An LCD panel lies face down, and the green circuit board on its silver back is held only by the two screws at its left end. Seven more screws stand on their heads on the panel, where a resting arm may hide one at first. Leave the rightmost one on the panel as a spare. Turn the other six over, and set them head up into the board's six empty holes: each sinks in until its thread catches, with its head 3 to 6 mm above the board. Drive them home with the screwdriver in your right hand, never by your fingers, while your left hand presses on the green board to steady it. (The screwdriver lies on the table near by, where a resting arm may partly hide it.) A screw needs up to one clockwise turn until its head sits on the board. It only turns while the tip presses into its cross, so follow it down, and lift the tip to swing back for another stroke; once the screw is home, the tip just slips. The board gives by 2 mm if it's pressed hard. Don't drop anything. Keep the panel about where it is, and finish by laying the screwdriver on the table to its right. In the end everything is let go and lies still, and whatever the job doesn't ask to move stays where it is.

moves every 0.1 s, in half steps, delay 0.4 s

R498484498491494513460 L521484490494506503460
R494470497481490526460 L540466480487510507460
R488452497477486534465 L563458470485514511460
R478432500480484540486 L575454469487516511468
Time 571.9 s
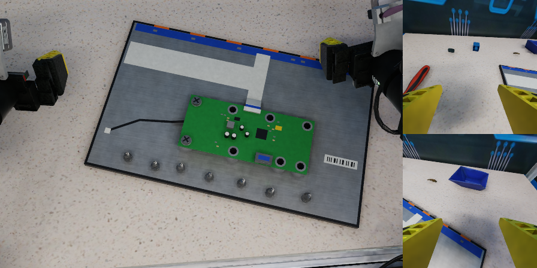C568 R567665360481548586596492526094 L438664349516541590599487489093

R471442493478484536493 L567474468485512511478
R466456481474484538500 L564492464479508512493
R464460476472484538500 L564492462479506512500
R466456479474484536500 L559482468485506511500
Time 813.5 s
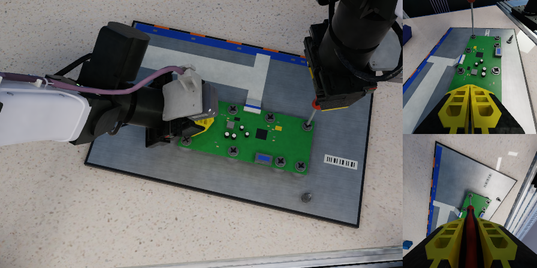C568 R546647325499600499517500402018 L511674326583555508503509400000

R500470500516370500490 L475552467478498516500
R500472500517350496490 L475552467480498516500
R498472500517340496490 L475552467480498516500
R498472500517334496490 L475552467478498516500
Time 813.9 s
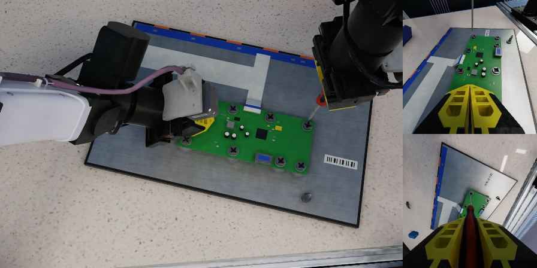C568 R546643324495600505525507403018 L511674326583555508503509400000

R498472500517332496490 L475550467478498516500
R498472500517330496490 L475552467480498516500
R498472500517330496490 L475552467480498516500
R498472500517328496490 L475550467480498516500
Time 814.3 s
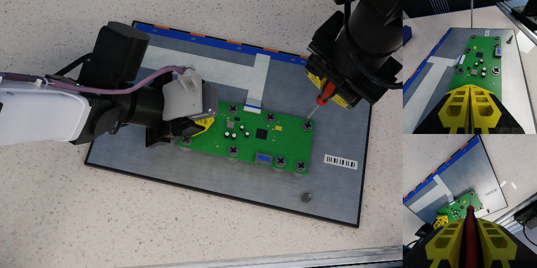C568 R546643324495600505579507440018 L511674326583555508503509400000

R498472500517328496490 L475550467478498516500
R498472502517328496490 L475552467478498516500
R498472500517328496490 L475552467480498516500
R498472500517328496490 L475552467480498516500
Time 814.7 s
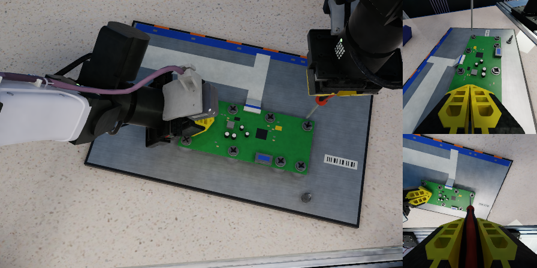C568 R546643323496600504599504514018 L511674326583555508503509400000

R496472500517328496490 L475550467480498516500
R496472500517328496490 L475552467478498516500
R496472500517328496490 L475552467478498516500
R496472500517328496490 L475552467480498516500
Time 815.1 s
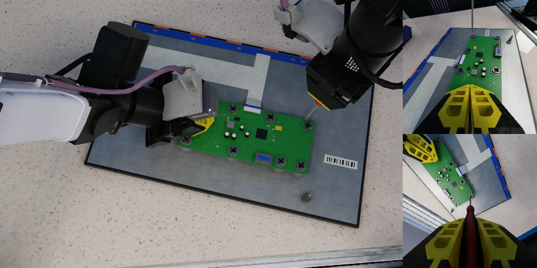C568 R547643323497600503560499580018 L511674326583555508503509400000

R496472500517328496490 L475550467480498516500
R496472500517328496490 L475552467478498516500
R502468498508378501490 L475552467480498516500
R508464499497428506490 L475552467480498516500
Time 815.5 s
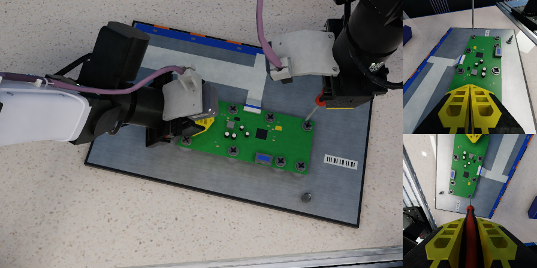C568 R548643323498600504485495599018 L511674326583555508503509400000

R506476503496462504490 L475550467478498516500
R499486506498478502490 L475552467478498516500
R491496505500484502490 L475552467480498516500
R489498505504488502490 L475552467480498516500
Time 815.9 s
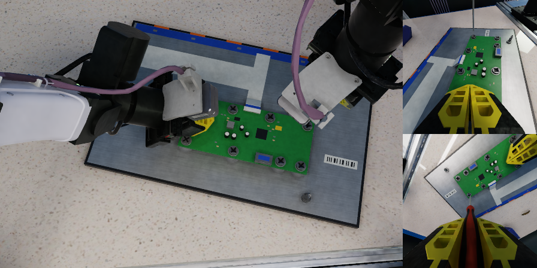C568 R548643324498600505425495566018 L511674326583555508503509400000

R491502507502492502490 L475552467478498516500
R491508507500492500490 L475550467478498516500
R491506505500492502490 L475550467480498516500
R492504503498492500490 L475552467480498516500
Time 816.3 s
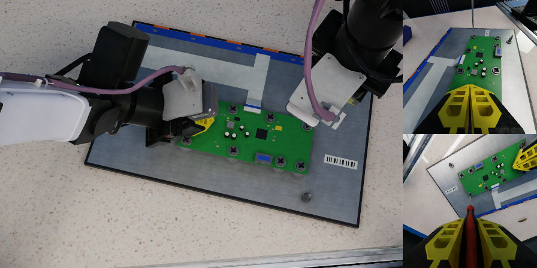C568 R549644325500600503418499557018 L511674326583555508503509400000

R492502501498494502490 L475552467478498516500
R492498501500494502490 L475552467478498516500
R494502501498494502490 L475550467480498516500
R494508501496494500490 L475550467480498516500
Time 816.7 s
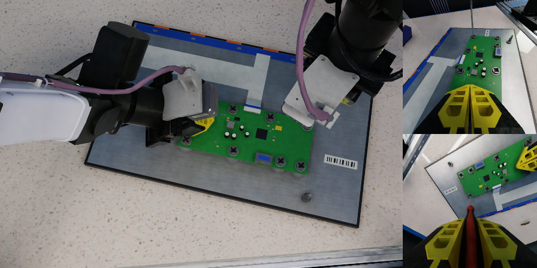C568 R548647326502600501418501557018 L511674326583555508503509400000

R494512503494494499490 L475550467478498516500
R494516503492494497490 L475550467480498516500
R494516501492494499490 L475550467480498516500
R494514501494496499490 L475550467478498516500
R494514499494496499490 L477550468478498516500
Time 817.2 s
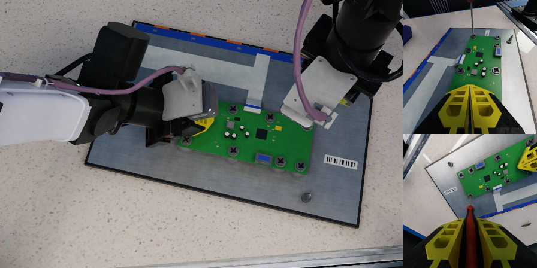C568 R548647326503600500417502556018 L511674326583555508503509400000

R494514499494496499490 L477550468480498516500
R494514499494496499490 L477550468480498516500
R494514499494496499490 L475550467480498516500
R494514499494496499490 L475550467478498516500
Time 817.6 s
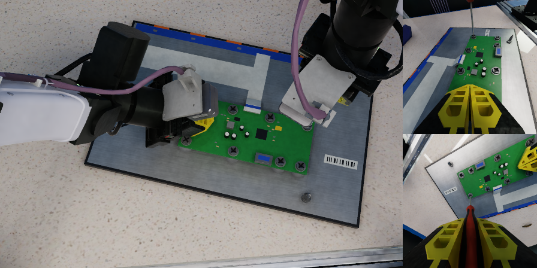C568 R548647326503600499417503556018 L511674326583555508503509400000

R494514499494496499490 L475550467478498516500
R494510499494496499490 L477550468480498516500
R494504499494496499490 L477550468480498516500
R494504499496534500490 L477550468480498516500
R496504500498574498490 L475550467478498516500
R496504500498608498490 L475550467478498516500
R496504500498626498490 L477550468480498516500
R494504499500636498490 L477550468480498516500
R494504499500640496490 L475550467478498516500
R494504501500642496490 L475550467478498516500
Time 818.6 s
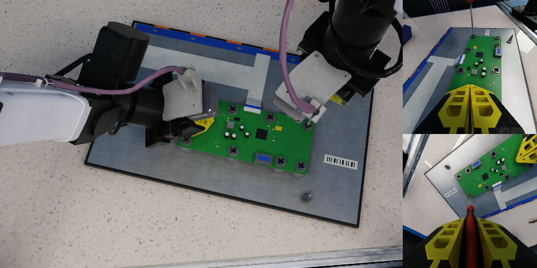C568 R548647326504600499429504570018 L511674326583555508503509400000

R494504501500644498490 L477550468480498516500
R494504501500644498490 L477550468480498516500
R494504503500646498490 L477550468478498516500
R496504500500606498490 L475550467478498516500
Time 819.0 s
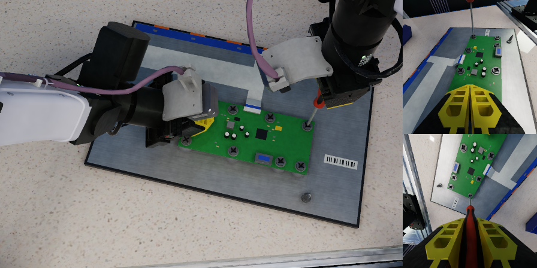C568 R548647325504600497483503599018 L511674326583555508503509400000

R498504498500568500490 L477550468480498516500
R498504498500536500490 L477550468480498516500
R498504500500518502490 L475550467480498516500
R498504500498510502490 L475550467478498516500
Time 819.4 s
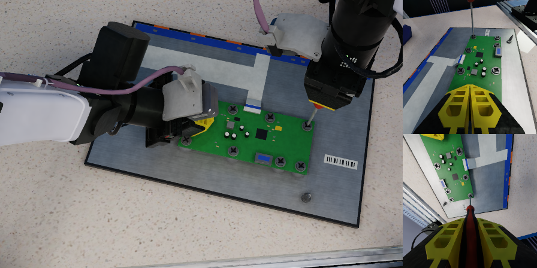C568 R547647325503600496547502588018 L511674326583555508503509400000

R498504500498506502490 L477550468478498516500
R498504500 L477550468480498516500
R498504500 L475550467480498516500
R498504500 L475550467478498516500
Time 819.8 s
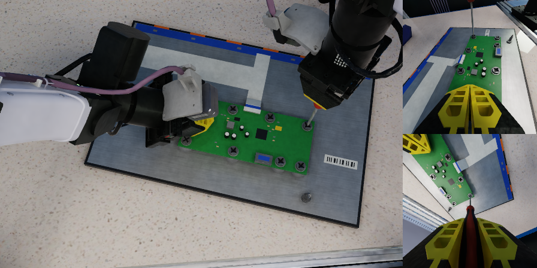C568 R547647325503600496564501577018 L511674326583555508503509400000

R498504500 L477550468478498516500
R498480498507502507490 L477550468480498516500
R500456496515502513490 L475550467480498516500
R503438492522502518490 L475550467478498516500
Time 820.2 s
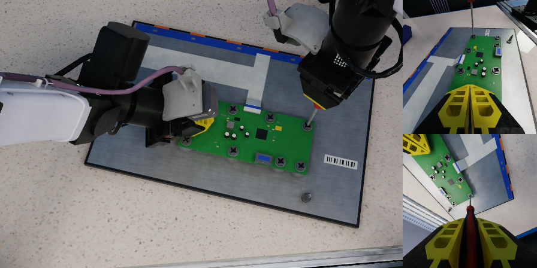C568 R547647325503600496565501576018 L511674326583555508503509400000

R505422490528502521490 L475552467478498516500
R517408494536514524490 L473526467478498516500
R528406497542524524490 L469504467478498516500
R553424513544532522490 L459478468478498516500
R569440531544536520490 L455452470481498514500
R560456540536530518490 L464446478487500509500
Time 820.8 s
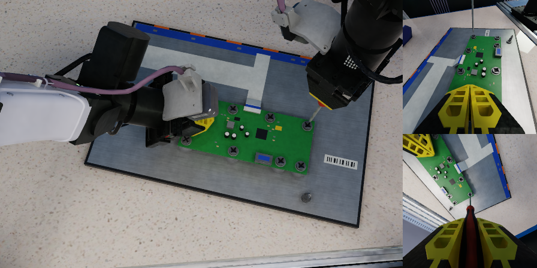C568 R548643323499600502566499575018 L511674326583555508503509400000

R556468548539528516490 L467422493
R557474554544528518490 L470400503
R550472547541522516490 L479398510507502493500
R551468553547522517490 L479388512509502491500
